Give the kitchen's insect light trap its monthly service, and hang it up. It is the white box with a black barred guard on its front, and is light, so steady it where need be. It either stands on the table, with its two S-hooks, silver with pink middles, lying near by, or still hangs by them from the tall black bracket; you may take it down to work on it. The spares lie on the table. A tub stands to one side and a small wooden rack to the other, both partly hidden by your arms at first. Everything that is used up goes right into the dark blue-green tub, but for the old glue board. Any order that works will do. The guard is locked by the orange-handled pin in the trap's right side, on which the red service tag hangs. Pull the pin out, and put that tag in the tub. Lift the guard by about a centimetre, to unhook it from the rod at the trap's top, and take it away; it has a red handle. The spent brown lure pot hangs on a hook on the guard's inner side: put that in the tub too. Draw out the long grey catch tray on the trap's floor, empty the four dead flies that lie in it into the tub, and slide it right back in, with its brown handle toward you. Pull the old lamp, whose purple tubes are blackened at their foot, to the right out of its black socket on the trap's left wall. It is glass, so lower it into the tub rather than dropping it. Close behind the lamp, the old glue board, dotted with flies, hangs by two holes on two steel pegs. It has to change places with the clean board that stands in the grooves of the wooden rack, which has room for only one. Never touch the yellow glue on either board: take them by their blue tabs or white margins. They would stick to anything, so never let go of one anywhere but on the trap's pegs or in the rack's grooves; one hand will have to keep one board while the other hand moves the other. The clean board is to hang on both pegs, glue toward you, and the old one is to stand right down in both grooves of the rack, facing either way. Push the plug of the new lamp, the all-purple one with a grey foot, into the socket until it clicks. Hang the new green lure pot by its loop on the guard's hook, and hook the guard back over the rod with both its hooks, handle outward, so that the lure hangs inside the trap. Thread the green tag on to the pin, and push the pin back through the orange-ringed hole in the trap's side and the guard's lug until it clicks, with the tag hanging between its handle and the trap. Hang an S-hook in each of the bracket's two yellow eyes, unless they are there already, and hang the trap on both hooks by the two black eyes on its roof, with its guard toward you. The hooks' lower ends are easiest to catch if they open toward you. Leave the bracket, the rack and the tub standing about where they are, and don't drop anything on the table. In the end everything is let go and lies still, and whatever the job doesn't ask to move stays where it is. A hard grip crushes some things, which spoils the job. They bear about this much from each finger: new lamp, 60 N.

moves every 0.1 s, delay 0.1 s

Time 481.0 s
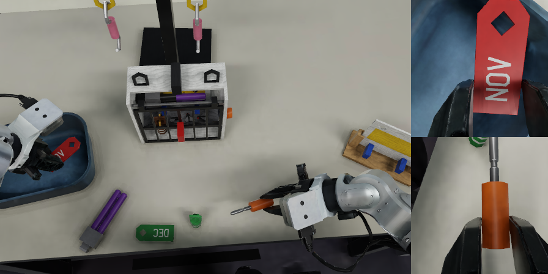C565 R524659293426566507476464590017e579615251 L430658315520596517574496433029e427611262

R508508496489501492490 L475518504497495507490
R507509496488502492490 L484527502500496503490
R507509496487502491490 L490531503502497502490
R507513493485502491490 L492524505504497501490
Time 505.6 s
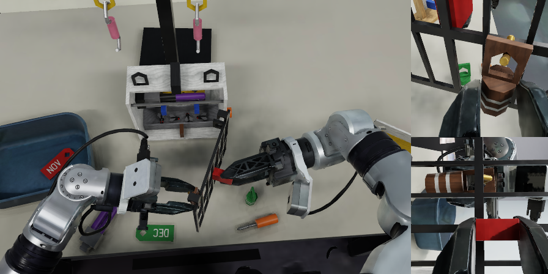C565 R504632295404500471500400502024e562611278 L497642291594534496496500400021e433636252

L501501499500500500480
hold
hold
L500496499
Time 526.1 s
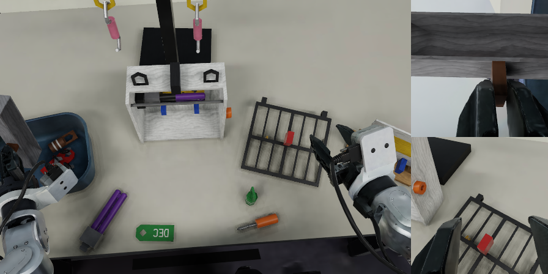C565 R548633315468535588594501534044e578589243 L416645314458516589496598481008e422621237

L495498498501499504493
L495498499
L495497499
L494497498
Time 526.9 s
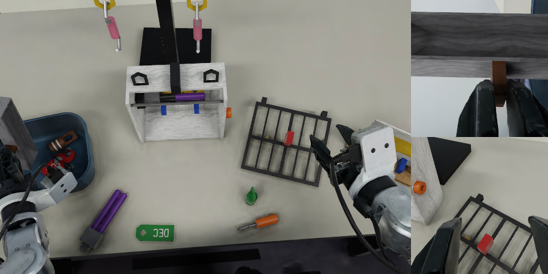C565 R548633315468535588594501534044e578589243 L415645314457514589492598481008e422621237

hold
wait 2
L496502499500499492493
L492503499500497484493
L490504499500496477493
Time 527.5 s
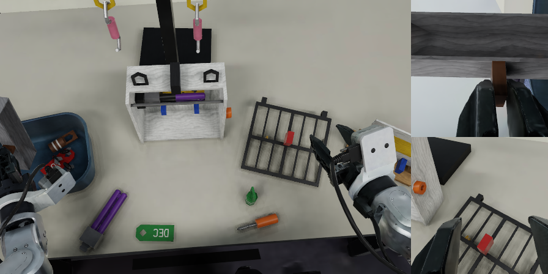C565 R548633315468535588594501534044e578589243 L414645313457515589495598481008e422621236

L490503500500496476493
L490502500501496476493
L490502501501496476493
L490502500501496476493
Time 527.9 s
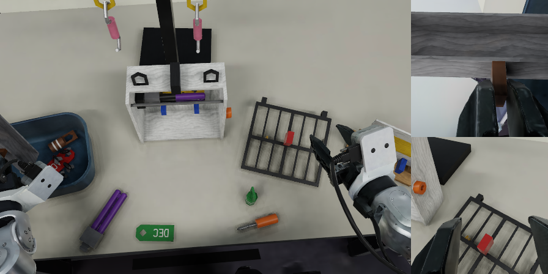C565 R548633315468535588594501534044e578589243 L410647312457526586522596482008e421619233

L491502500501496475493
L492502500501497475493
L493502500502497475493
L495504500502497475493
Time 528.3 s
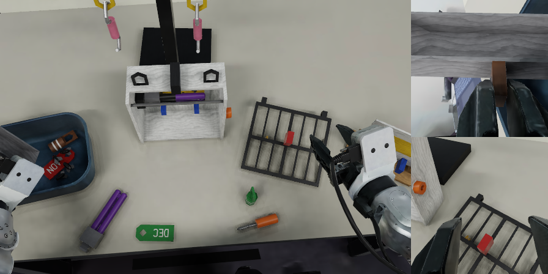C565 R548633315468535588594501534044e578589243 L406648312462537585547587484008e421618230

L496504500502497475493
L497504499501497475493
L497505498501498475493
L497504499502498475493
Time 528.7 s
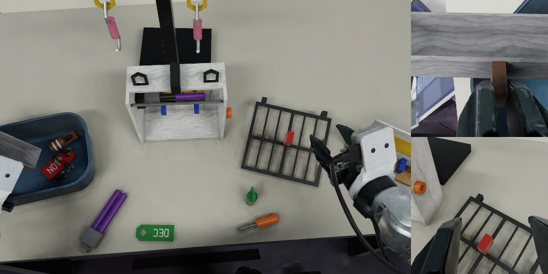C565 R548633315468535588594501534044e578589243 L404650311470545584569571487008e421619229

L498504499502498475493
L499503500501498474493
L500502500502498474493
L500501500502498474493
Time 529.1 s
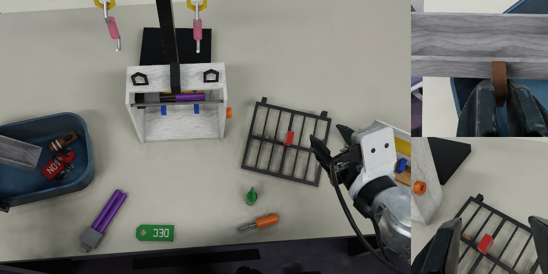C565 R548633315468535588594501534044e578589243 L402652311481552583586549489008e422621229

L501502500502499475493
L509500500503499475493
L517501499504498476493
L530499499504498481493
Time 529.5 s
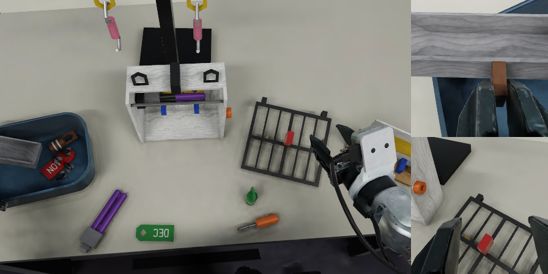C565 R548633315468535588594501534044e578589243 L403653310494554584597524492008e422623229

L540496500504499486493
L546494500504499490493
L534494501504499493493
L534495501502499495493e505511498
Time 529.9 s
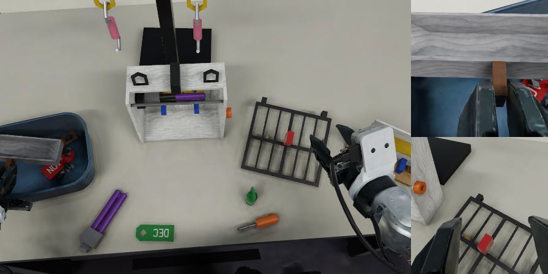C565 R548633315468535588594501534044e578589243 L414653310498551586599511496008e424626226

L537495502500498497493
L546496502499499497493
L535498501
L537504499497500498493
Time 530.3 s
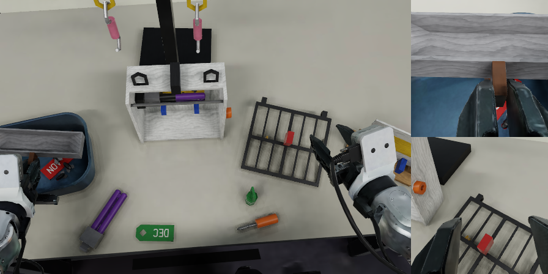C565 R548633315468535588594501534044e578589243 L425651311495550587599510499008e425630228

L540503500496499500493
L549504500495499500493
L537506498495500500493
L538510496494501500493
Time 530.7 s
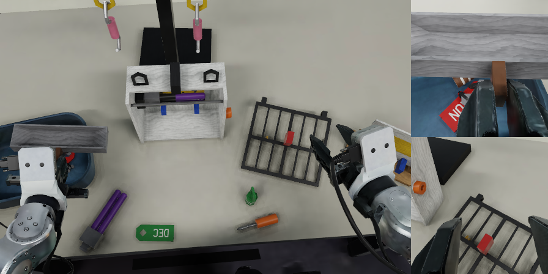C565 R548633315468535588594501534044e578589243 L436650312491551585599513503008e427634233

L541511497495501500493
L550512498495502500493
L537511497495502500493
L537512496496502499493
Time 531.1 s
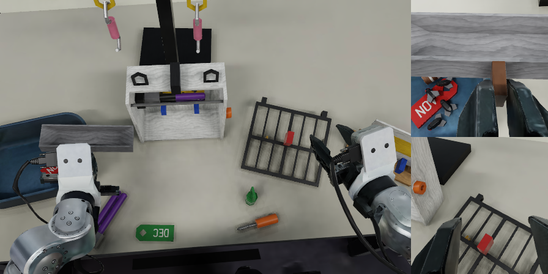C565 R548633315468535588594501534044e578589243 L448651313487553584599515505008e432639241

L541514496497502498493
L549515497498502497493
L536511497498502499493
L534512497500502498493
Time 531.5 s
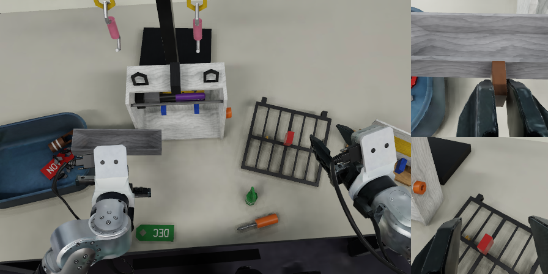C565 R548633315468535588594501534044e578589243 L460655313488556582599514506008e440645246

L538514497501502496493
L546516497502502494493
L535511497502503496493
L535511496502503495493
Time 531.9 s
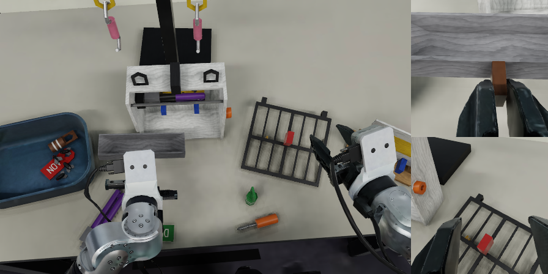C565 R548633315468535588594501534044e578589243 L471660313488555583599510507008e448649247

L537512496503503494493
L539513496503503493493
L534510496503503494493
L529506496502504495493
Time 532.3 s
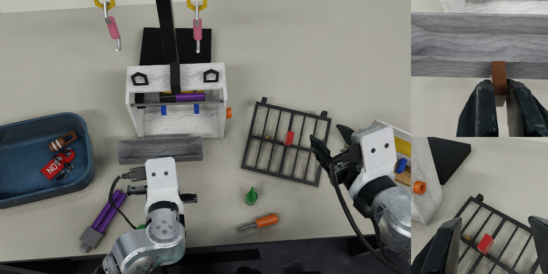C565 R548633315468535588594501534044e578589243 L479665312489553584599507509008e453651246

L524507497501506495493
L521508498501508496493
L519509499501508496493
L517507499501508496493
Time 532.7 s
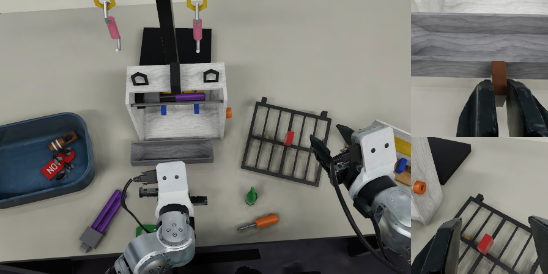C565 R548633315468535588594501534044e578589243 L483668313493552585600504506008e454652245

L516506499500508496493
L516506498500507496493
L517506498500507497493
L515504498501506497493
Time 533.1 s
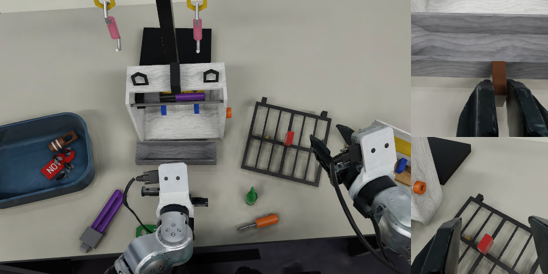C565 R548633315468535588594501534044e578589243 L485671313498552585600502501008e453651245

L514501497501505497493
L513499497501504497493
L513499497500504497493
L513499496500504497493
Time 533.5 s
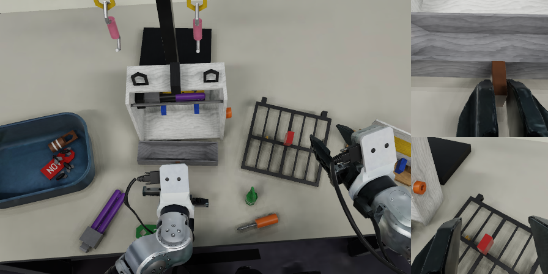C565 R548633315468535588594501534044e578589243 L485672314499551586600502499008e453651244

L512498496500504497493
L509498497500503498493
L507498498
L504499499
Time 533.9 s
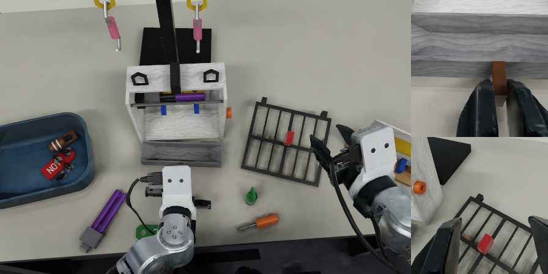C565 R548633315468535588594501534044e578589243 L487672313502551586600501497008e453651244

L503499500
L502499500
hold
hold
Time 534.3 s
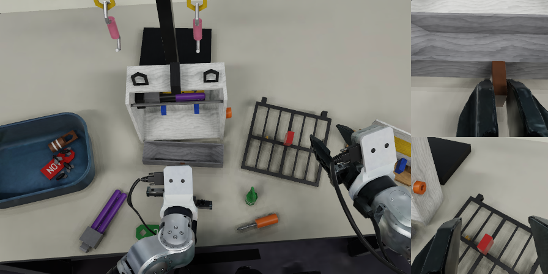C565 R548633315468535588594501534044e578589243 L487671313503551586600501496008e453651245

hold
L500500505
L500500510
L499501513
L497501514
L490501509
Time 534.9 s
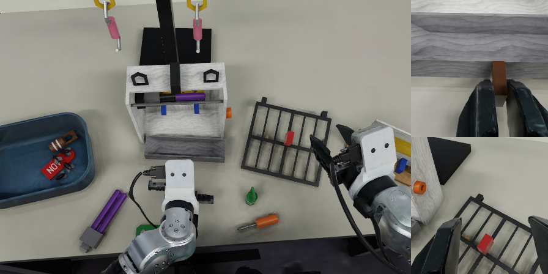C565 R548633315468535588594501534044e578589243 L488671316504550586600501495008e454651247

L483502505
L486501502
L492500501
L495500504
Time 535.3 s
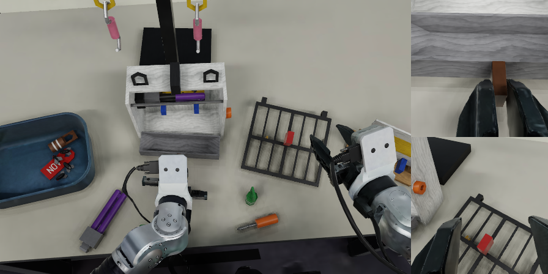C565 R548633315468535588594501534044e578589243 L486671318505551586600500494008e452650248

L495500507
L495501510
L494501511
L496501511500496500493
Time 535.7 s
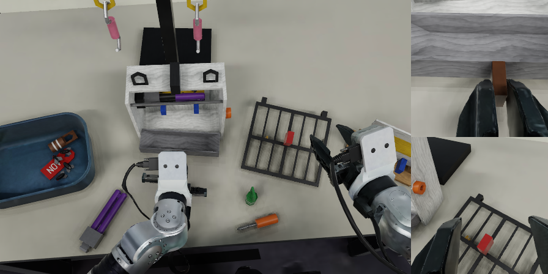C565 R548633315468535588594501534044e578589243 L485671319505551586600500494008e453650249

L497501510500494500493
L497501508500494500493
L498501508500495501493
L499500509500495501493
